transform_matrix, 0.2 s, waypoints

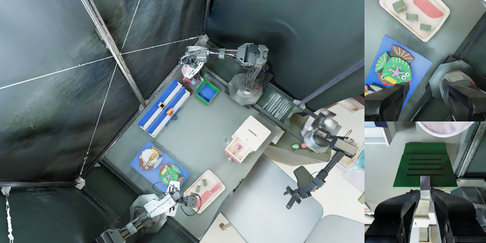R 221 -299 179, -42 0 -91, 0 -100 0, 14. L -44 296 232, -1 0 -100, -51 86 0, 52. Camera -40 195 1511, 14 -17 -97, -78 -62 -1
right matrix: 0.907 0.000 -0.421 0.221 0.002 -1.000 0.003 -0.299 -0.421 -0.004 -0.907 0.179; gripper: 0.014
left matrix: -0.860 -0.509 -0.005 -0.044 -0.509 0.860 -0.001 0.296 0.005 0.002 -1.000 0.232; gripper: 0.052

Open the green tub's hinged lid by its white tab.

right matrix: 0.869 -0.001 -0.495 0.233 0.005 -1.000 0.011 -0.300 -0.494 -0.012 -0.869 0.180; gripper: 0.000
left matrix: -0.861 -0.509 -0.006 -0.044 -0.509 0.861 -0.003 0.296 0.006 0.001 -1.000 0.232
